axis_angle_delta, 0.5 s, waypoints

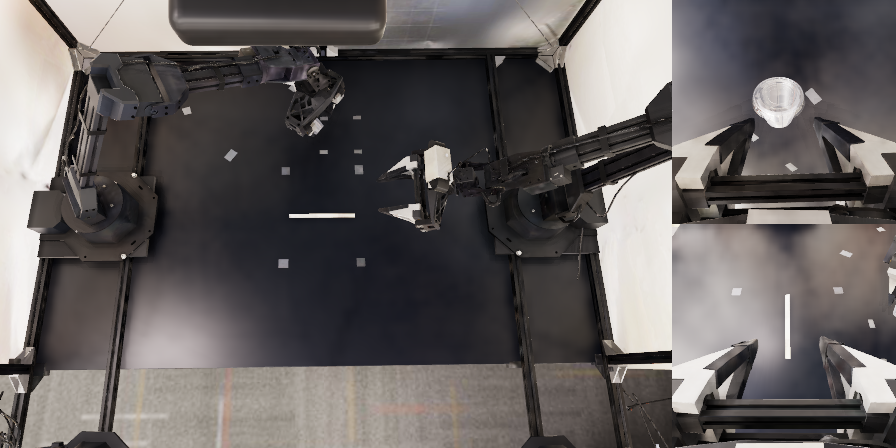R 4 -125 132, 1 90 -44, 100 -1 0, 57. L 218 6 35, -4 -8 -100, 79 -61 2, 57. Camera -311 -27 975, 29 0 -96, -1 -100 0

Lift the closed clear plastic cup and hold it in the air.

right position: 0.0 0.0 -0.5; rotation: -0.92 -0.28 0.27 1.0; gripper: 5.8
left position: -0.5 0.9 -2.2; rotation: 0.91 0.41 -0.03 1.5; gripper: 5.8
